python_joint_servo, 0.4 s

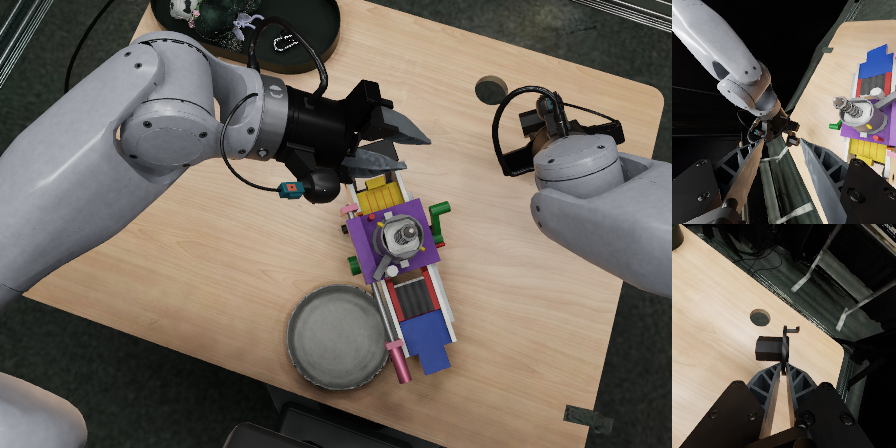R joints -15 -62 -35 -79 96 13 -35, 538 -120 107, 63 3 -77, 46 -82 34, 4. L joints -92 47 108 -114 30 -31 -46, 380 44 282, 31 -82 -48, -38 36 -85, 43. Camera 93 23 937, 27 9 -96, 33 -95 0
right.servo_j([-0.253, -1.079, -0.616, -1.374, 1.680, 0.234, -0.607])
right.gripper.move(0.004)
left.servo_j([-1.612, 0.819, 1.891, -1.988, 0.516, -0.538, -0.796])
left.gripper.move(0.043)

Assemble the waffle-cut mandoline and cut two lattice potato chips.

right.servo_j([-0.254, -0.846, -0.527, -1.675, 1.665, 0.067, -0.607])
right.gripper.move(0.000)
left.gripper.move(0.044)
